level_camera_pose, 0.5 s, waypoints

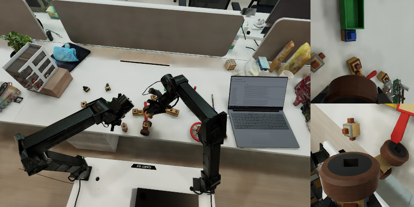R -8 742 397, -64 72 -26, 70 69 20, 31. L -161 695 385, -8 82 57, 22 -55 81, 51. Camera 888, 2 85 52, 100 -2 0
R498686349436572474570569520031 L460674346492582557522445581051

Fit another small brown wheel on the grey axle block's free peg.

R498686349439575475573566518000 L485672340502539592543417534010
